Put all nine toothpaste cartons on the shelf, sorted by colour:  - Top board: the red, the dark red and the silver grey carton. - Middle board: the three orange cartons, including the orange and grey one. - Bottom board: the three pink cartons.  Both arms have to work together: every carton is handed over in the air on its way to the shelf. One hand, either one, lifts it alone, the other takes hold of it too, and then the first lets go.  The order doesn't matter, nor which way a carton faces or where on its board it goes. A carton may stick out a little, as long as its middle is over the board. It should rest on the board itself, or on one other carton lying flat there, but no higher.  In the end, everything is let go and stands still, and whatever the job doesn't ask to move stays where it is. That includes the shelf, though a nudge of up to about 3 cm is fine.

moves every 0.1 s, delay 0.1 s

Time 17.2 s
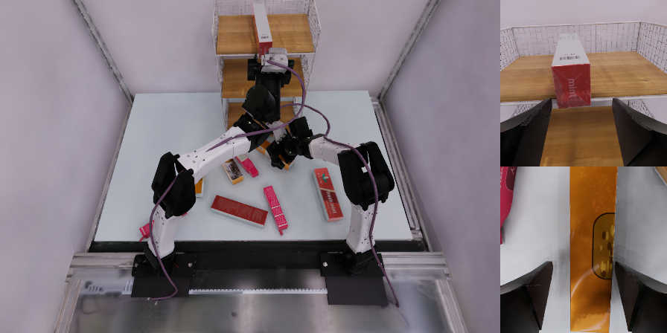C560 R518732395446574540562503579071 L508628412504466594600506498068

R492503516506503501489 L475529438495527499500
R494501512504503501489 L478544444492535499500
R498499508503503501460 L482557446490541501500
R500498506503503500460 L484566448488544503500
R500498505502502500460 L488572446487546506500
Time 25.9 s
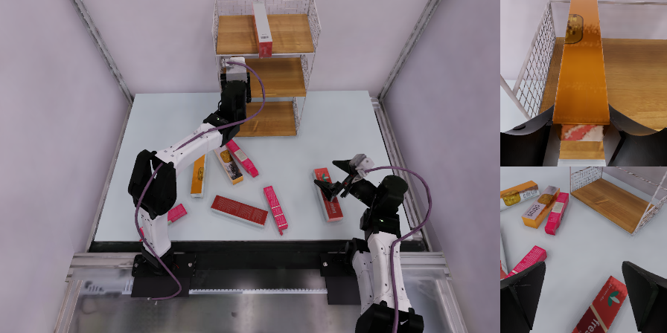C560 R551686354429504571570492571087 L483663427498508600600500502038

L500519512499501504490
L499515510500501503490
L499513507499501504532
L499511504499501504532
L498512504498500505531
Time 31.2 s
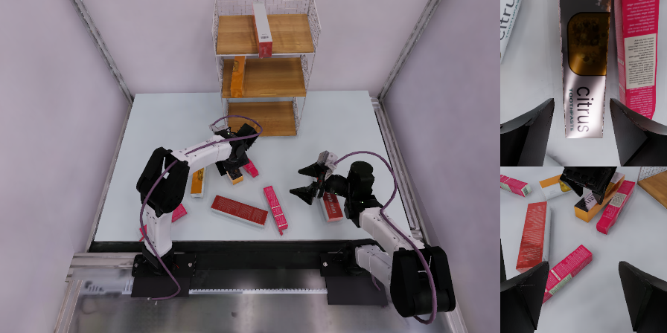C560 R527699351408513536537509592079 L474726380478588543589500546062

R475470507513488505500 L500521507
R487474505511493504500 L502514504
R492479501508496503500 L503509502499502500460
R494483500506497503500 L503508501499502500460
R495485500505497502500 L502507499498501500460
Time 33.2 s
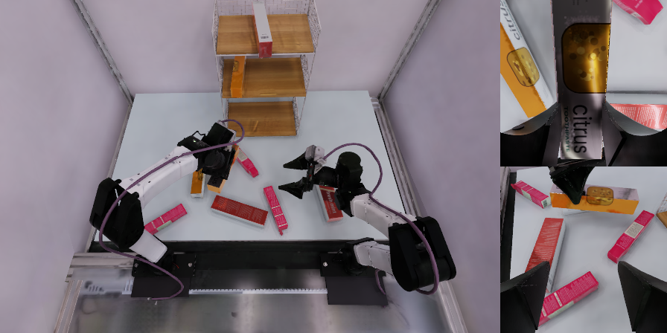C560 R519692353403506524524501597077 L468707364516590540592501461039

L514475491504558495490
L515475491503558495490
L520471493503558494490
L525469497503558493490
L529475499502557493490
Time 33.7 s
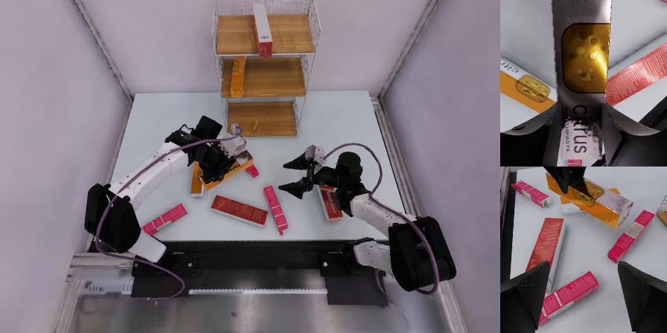C560 R519692352403506524524501597077 L469701361537590523552500415039

L530481497500557494490
L530484496499553494490
L530484496499549494490
L526486494498539494490
L521487493497530494490
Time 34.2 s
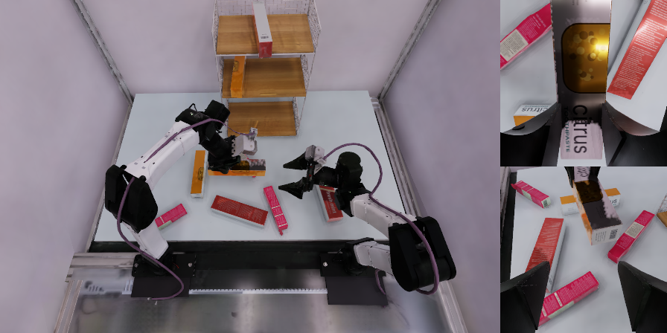C560 R519692352403506524524501597077 L477697365543590498496500400039

L517489489497520494490
L515489488497513494490
L514489488497508493490
L515489490497506493490
L516489491497505493490
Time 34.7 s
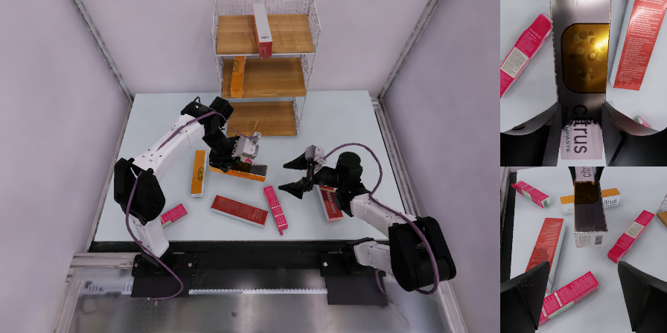C560 R519692352403506524524501597077 L478697365541591490479499402039

L516489492498504493490
L515490493498503493490
L511494494498502495490
L506497497498501497490
L502498499
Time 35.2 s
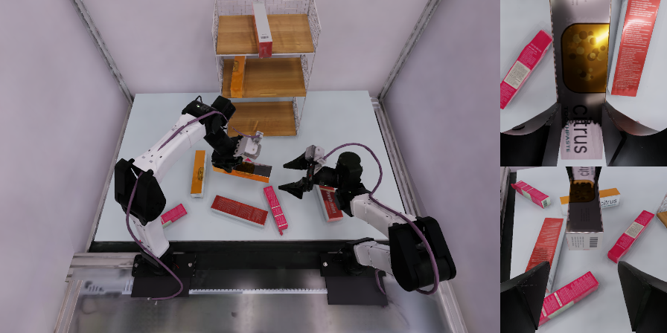C560 R519692353403506524524501597077 L482694363546588487475499403039

hold
L499502500
L499502501
L499502501
L499502501
L499501501
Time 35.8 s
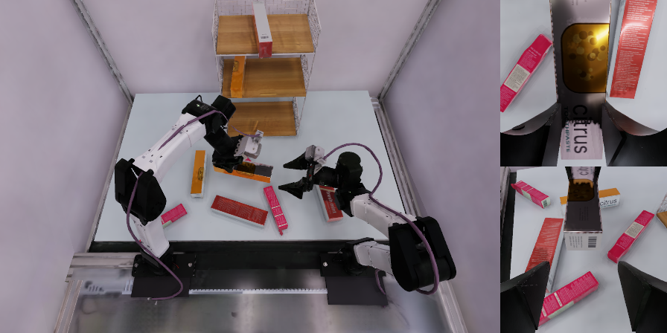C560 R519692353403506524524501597077 L482694363547587486474499403039

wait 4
R492502504500501500500
R483505508500502500500
R463506513
R448505519500503501500
R450500519501504501500
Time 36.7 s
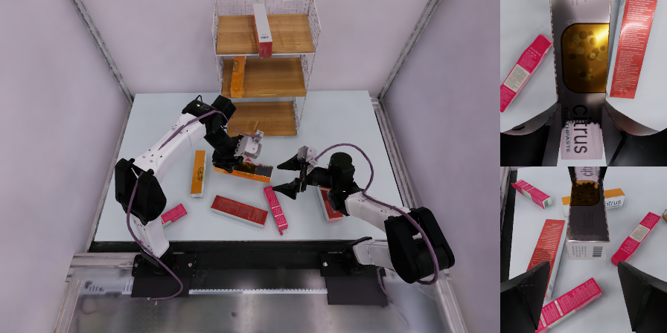C560 R511695353403507522522502598077 L482694363547587486474498403039

R460495519502505502500
R480492516502506502489
R491493514501505502489
R499496509500503502460
R501499505499502501460
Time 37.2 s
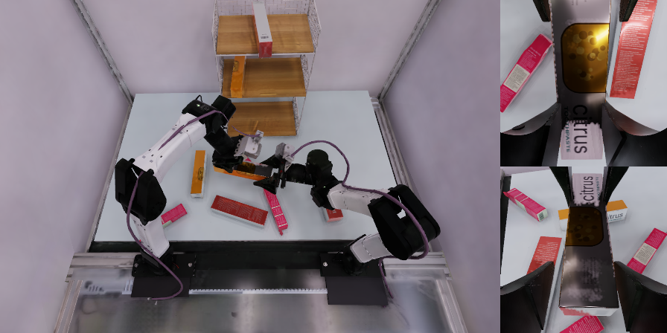C560 R499695356403507523523500597063 L482694363547587486474498403039

R501500503499501501460
R502500501500500501460
R502499501500500501462
R503499500500500501462
R502499499500499501462 L499500501501499500540
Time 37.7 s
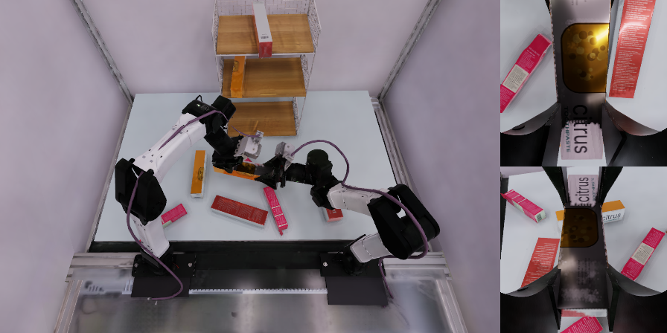C560 R499694357403507524525500597039 L482694362547587486474498403039

R502500499 L499499501501499500540
R502500500 L499498501501499500538
R502499500 L499497501
R502498500 L493491502502499499500
R502498500 L487485503504500499500
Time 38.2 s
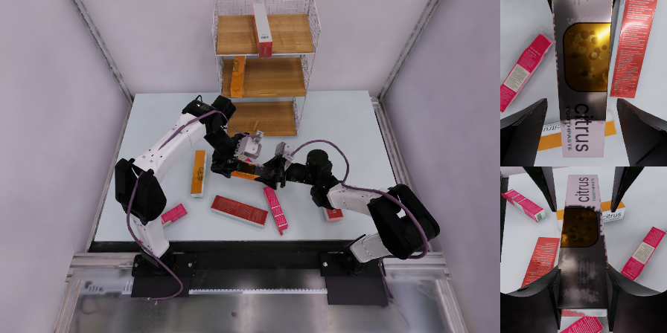C560 R499695357403507524525501597039 L482694363547587486474499403078

R502498500 L473470506508500497500
R502499501 L460456509512500495500
R502499502 L450454504513497494500
R501499502500501501490 L449459497512496493500
R502496503500506500490 L451489479505490493500
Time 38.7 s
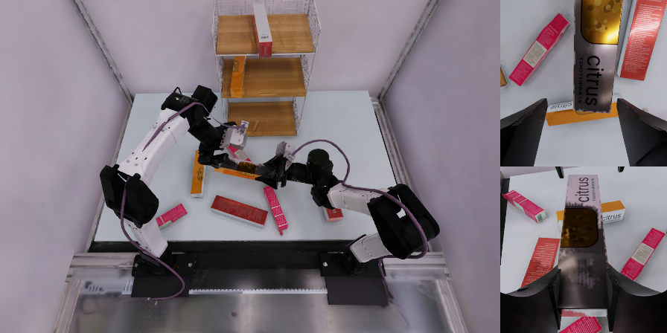C560 R499694357403506524524501597039 L471684368550586499480511403078

R503493505500511500490 L452519466498484493500
R505483508500521500490 L453541459493479491500
R508473510500529500490 L457543465494476489500
R510464509500537500490 L470532477498479489500
R514461513499543499490 L481523485499484490500
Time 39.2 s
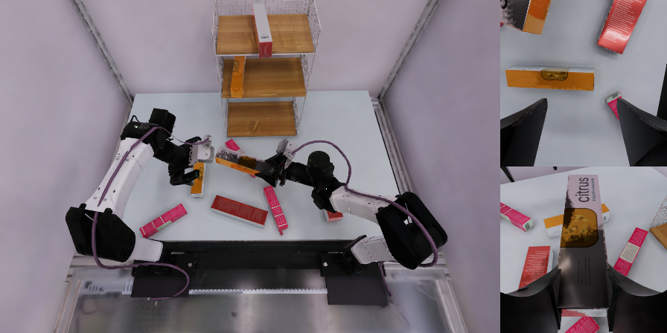C560 R499689359408505539539500592039 L449692354553584510505509400078

R518463517497548499490 L503516492500496491505
R520462521497550498490 L518516492499505491505
R523456523498553499490 L539527486496518489505
R527452522499554499490 L555537478494528488500
R528449524500554500490 L566546473492535487500
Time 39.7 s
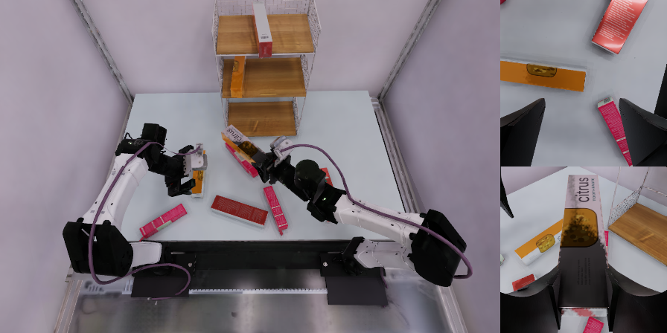C560 R499675361435506575575499566039 L449699351558581511507508401083

R528453527500554500490 L568549472491537488500
R526465533499548498490 L554538478494530489500
R524474535498543497490 L542527483496524490500
R521482537498532497490 L524514488498514492500
R517487537498524498490 L514506490499508493500
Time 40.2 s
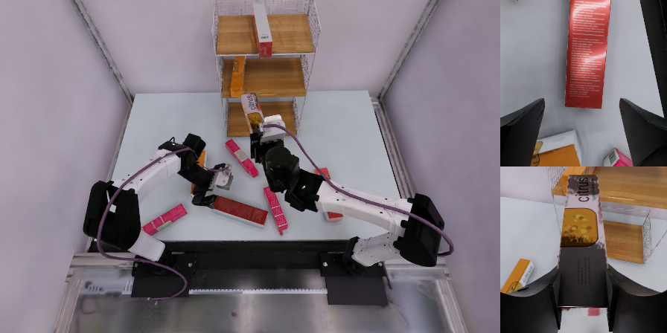C560 R501659373480504598598500520039 L469714345562576480471499404084

R517494540499516498490 L508502491498505494500
R514498540499511498490 L506502490498503495500
R508500544499506498490 L505502489497503496500
R502499549 L504503489497503496500
R499498557 L503502489497502497500
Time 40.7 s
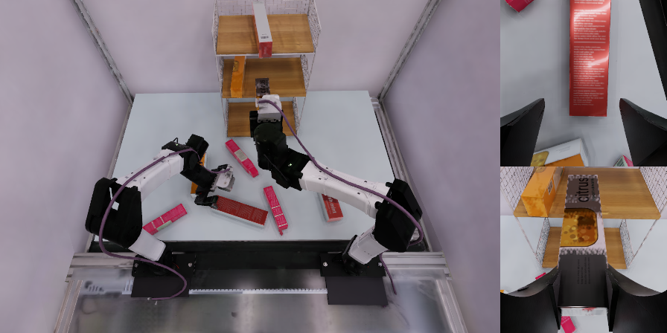C560 R505659390498506600600498503039 L471715345564574479467501406084

R498498562 L503502491497502498500
R497497566 L502500495
R496495567502498501490 L501499498
R495495561503498501490
R496496555503498500490
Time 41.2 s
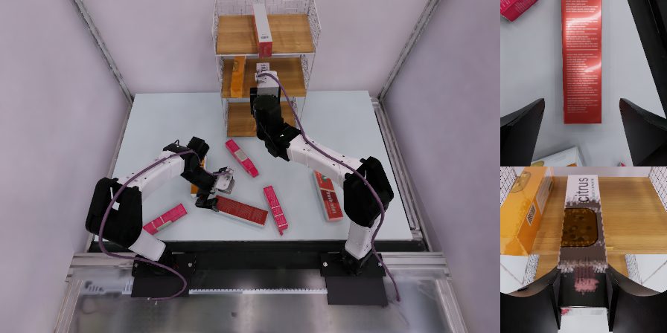C560 R505664416499509600600498501039 L472715342566571476465500406084

R496501540503498500490
R496503529503498499490
R497502517503499500490
R498503511
R499503508
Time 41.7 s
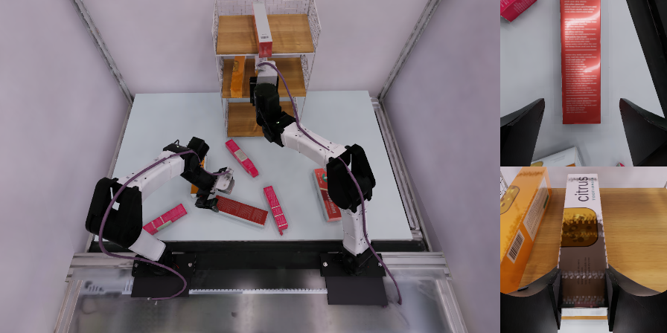C560 R504668430498507600600500502039 L472715342565571475465500406084

R500505507
R501503504500501497538
R502502502499501497538
R502502501499501497536
R502502501499501497505
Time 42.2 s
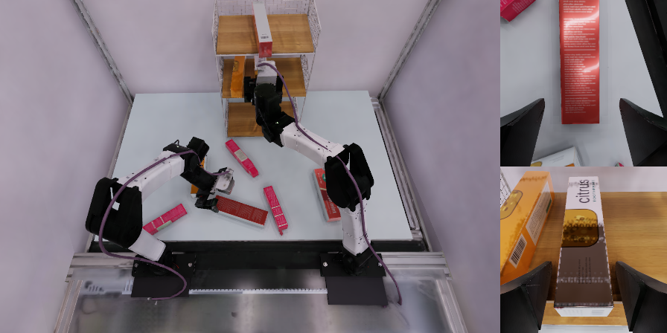C560 R504668431497505600600501503074 L472715342565571475465499406084

R502502501498501497500
R502503501498501497500
R502503501498501497500
R502503500498501497500
R502503500498501497500
R502504500498501497500
R502505500498501497500
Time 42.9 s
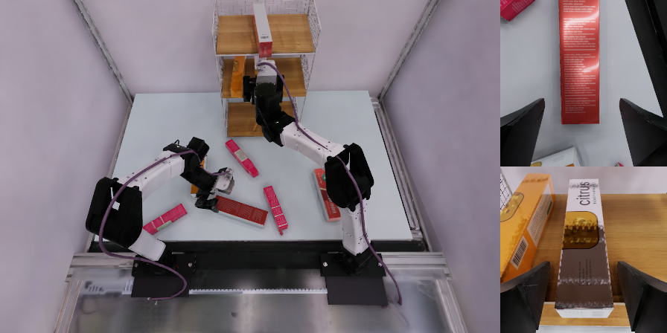C560 R503668431497505600600500503076 L472715342565571475465499406084

R502505500
R502504500
R502502500
hold
R501498500
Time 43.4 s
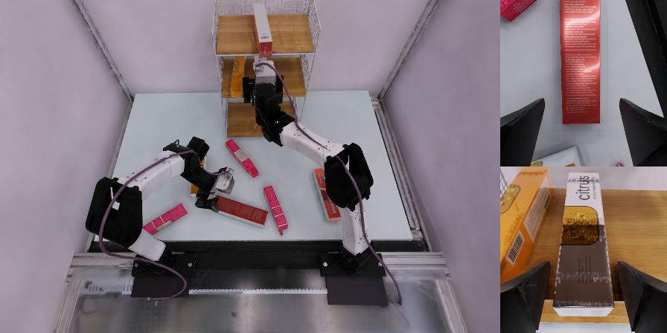C560 R504669431497507600600498503076 L472715342565571475465499406084

hold
hold
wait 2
R500498492 L504507499
R501497484501501501500 L508513498
R501496462 L517526494
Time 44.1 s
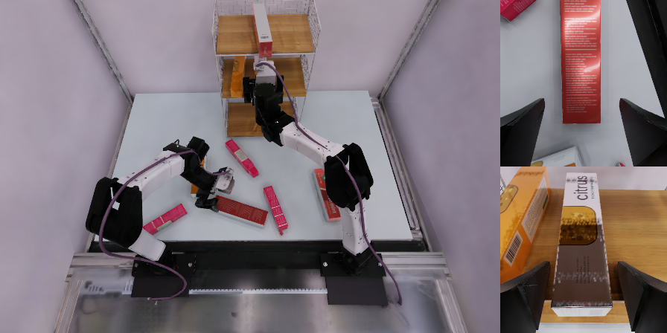C560 R504669431498507600600497502076 L473715343565572476465500406084

R500494440 L525539489
R499496415499492500500 L525543486
R494498403499484500500 L524539491
R498506406500469501500 L519528498502497499500
R502507415502458504500 L516521500502497498500
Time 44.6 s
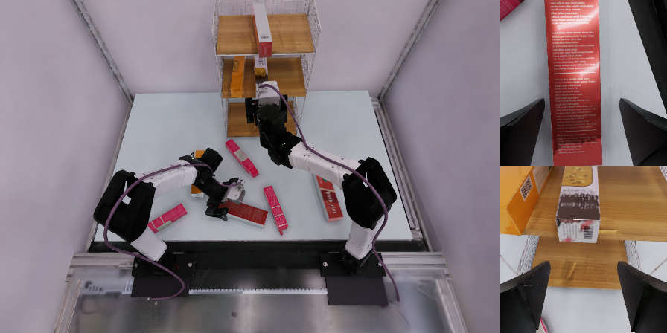C560 R506672407492510599600495508076 L480727338564572472463497407084

R503510424503450505500 L511515500502497499491
R502513429504446506500 L507511498501498499491
R499515431504445505506 L503507496500499500460
R496518427503443504506 L500505495500499500460
R495518425503442503506 L499505494499500500460
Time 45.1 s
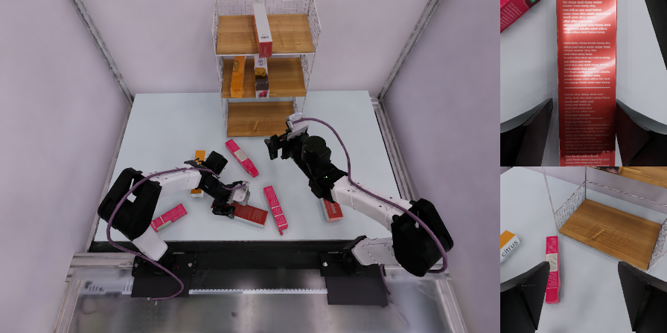C560 R515680382446510584584500554079 L483730340565572476465500406057

R496518422503442503500 L498504494499500500460
R497518425504446503500 L494497496499500500460
R498519427503449502500 L490490497499501500460
R497515439503459502500 L480474502500501500460
R497511450503467502500 L473458506
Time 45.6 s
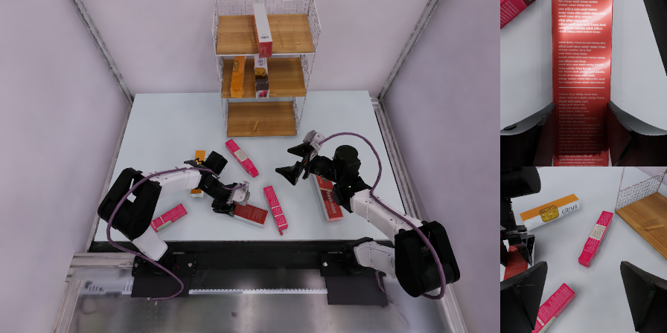C560 R520687363411508545546503589083 L482730339564572475465498406048

R496508463503478502500 L479443516501500496490
R496508473501485501500 L488436519501500494490
R497509481500491500500 L508436524499499493490
R499509485499494500500 L522438526496497491490
R499509487499495500500 L532444527494496490490
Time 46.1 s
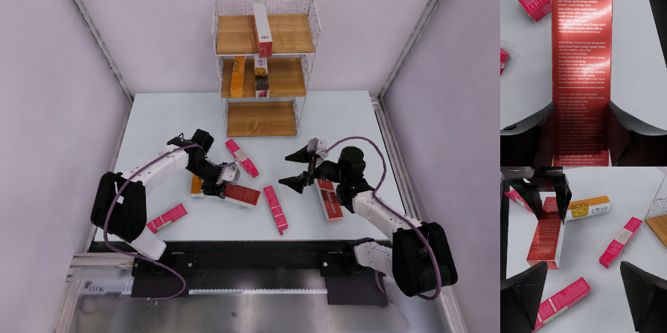C560 R519686356404505527527500596083 L476711351566573481469503405048

R499509488498496500500 L535451525492495490490
R500508490498497500500 L529463515491496491490
R500504493 L524470506492498492490
R500501496 L517480496493499493490
L513486492494500494490
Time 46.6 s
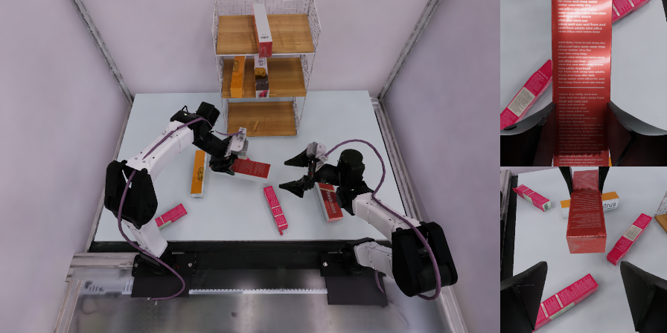C560 R519689353403505524524502597083 L484697364571569484475503403048

R500498500 L511490490495501494490
L511490492496502494490
L512489493497502494490
L512489494498502493490
L511490494499502494490
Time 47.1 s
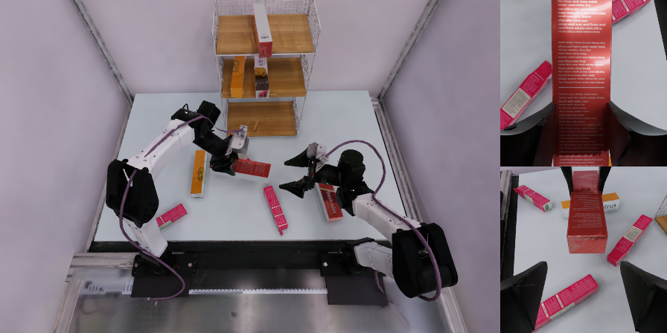C560 R519689352403505523524501597083 L485696363571568482476499403048

L507492496499501495490
L504495498500500497490
L502496500
L500497501
L500498502
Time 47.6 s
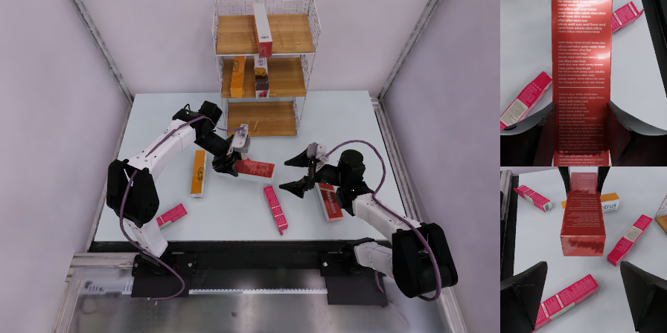C560 R519689352403505523524501597083 L487694361574564479475498403048

L499498501
L499498501
L499498500
hold
hold
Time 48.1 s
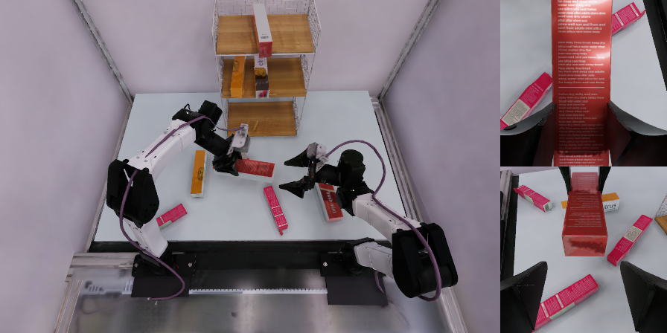C560 R519689352403505523524501597083 L487694362574564480475499403048

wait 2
L499502500
L499503500
L499503500
R492502504 L499503500
R484503509500502499500 L499502500
R464506514 L499503500
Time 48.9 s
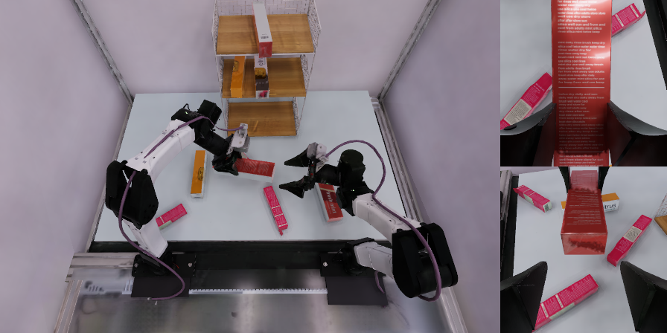C560 R519689352403505524524501597083 L487693362574564481475500403048

R448507519 L499503500
R449501521502502500500 L499502500
R459493522504503502500 L499502500
R476486519505504503492 L499502500
R486485516505504503492 L499502500
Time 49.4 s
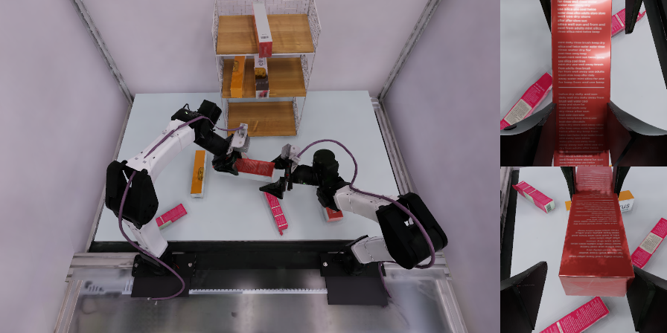C560 R503695354403510521521503598082 L487693362574564481475500403048

R492486511504502503460 L499502500
R494488507503501502460 L499502500
R496490506502501502460 L499502500
R496490504502499502460 L499502501
R496490503502499502460 L499502501
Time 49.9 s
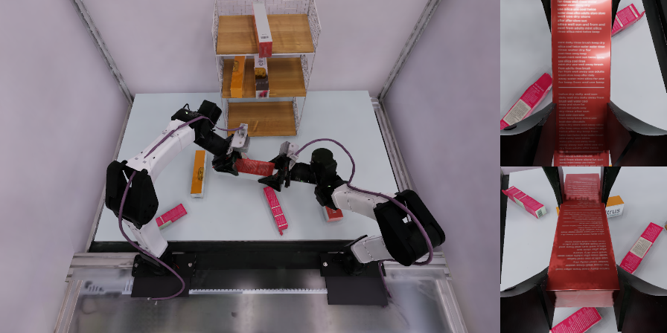C560 R502694356403508524525501597053 L487693361574564480475499403048

R497490503502499502460 L499502501
R496490503 L499501501500500500540
R496490503 L499501501500500500540
R496490502 L499500501500500500537
R496489503502499502490 L499499500
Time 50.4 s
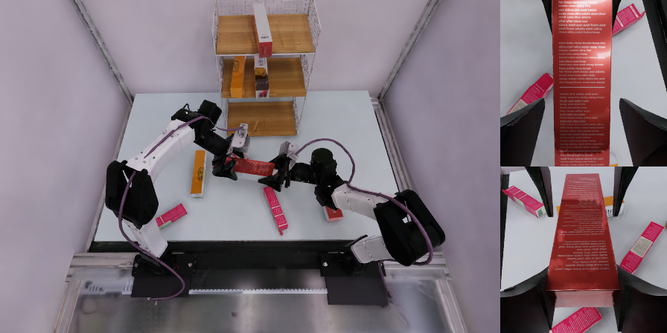C560 R502694356403509524525502597053 L487693362574564481475500403085

R496489503502499502490 L493493502501500500500
R496489503502499502490 L487487503503501500500
R496490502502499502490 L472472507506501499500
R498495501 L459456511510501498500
R499498500 L446455513511497500500
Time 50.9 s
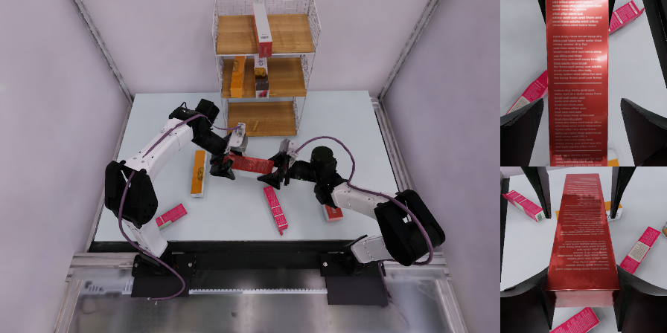C560 R501692357403507524524501597053 L484691363574564482475502403086

R500499501 L439461507510494503500
R503491503501505501490 L430487498505486510500
R505483506502510501490 L422509496502479516500
R512463509502520502490 L414527497498472521495
R520445512503529502490 L409537499496468523495
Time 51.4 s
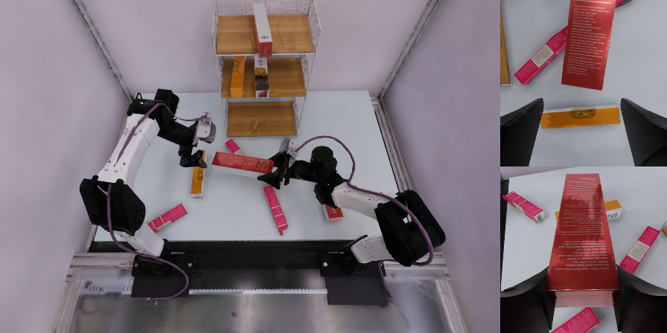C560 R502691358404507527527502596053 L459682367571570502492511401086

R527424514503538503490 L414538505494467522494
R534416517502546503490 L419536506494469520500
R539419519498551502490 L438527506495476516500
R544429520495554500490 L454519504496482512500
R549438522492555498490 L479511505497492509500
